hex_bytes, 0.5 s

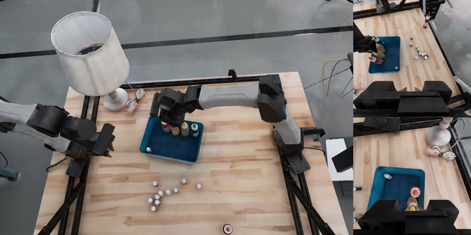R -89 902 423, -51 86 7, 14 0 99, 22. L -312 779 259, 55 82 -16, -27 -1 -96, 22. Camera 1001, -8 89 45, 100 9 0

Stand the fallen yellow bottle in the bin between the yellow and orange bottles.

7CF81C8047E97D580A52C800800800800800800B32
